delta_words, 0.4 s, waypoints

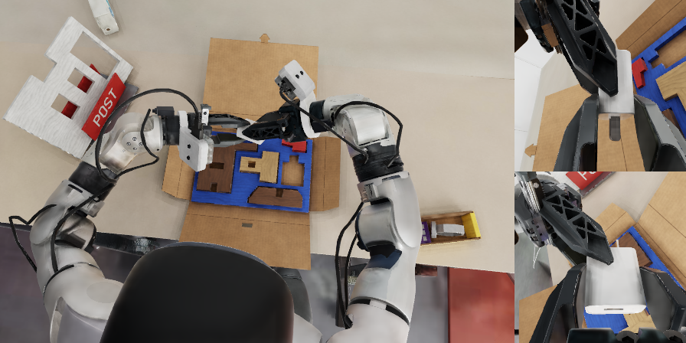R -5 577 254, -87 49 6, 39 61 69, 40. L -25 579 250, 94 31 14, -16 77 -62, 23. Camera 684, 0 96 29, 100 0 0

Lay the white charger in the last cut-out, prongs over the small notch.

R left 1 down 1 near 2 tipaway 0 close 10 L up 1 away 1 tipaway 0 open 18
